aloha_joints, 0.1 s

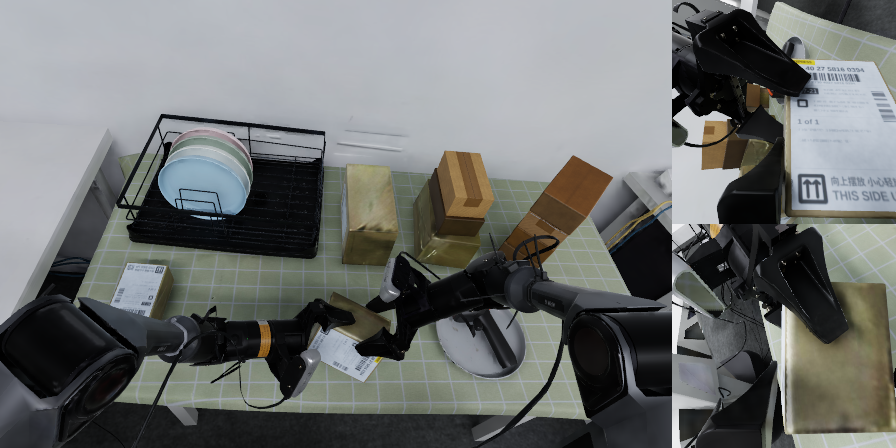R joints -2 99 -43 59 56 -103, 261 -153 127, 0 71 -71, 85 -37 -38, 99. L joints -38 120 -50 51 -53 55, 259 -99 104, 14 -91 -39, -28 34 -90, 80. Camera 0 4 765, 60 -16 -79, -12 -99 11
[-0.670, 2.100, -0.872, 0.889, -0.926, 0.952, 0.80, -0.031, 1.731, -0.742, 1.021, 0.983, -1.791, 0.99]

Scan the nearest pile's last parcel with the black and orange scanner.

[-0.670, 2.097, -0.868, 0.886, -0.930, 0.957, 0.40, -0.127, 1.668, -0.789, 0.900, 1.104, -1.713, 1.00]
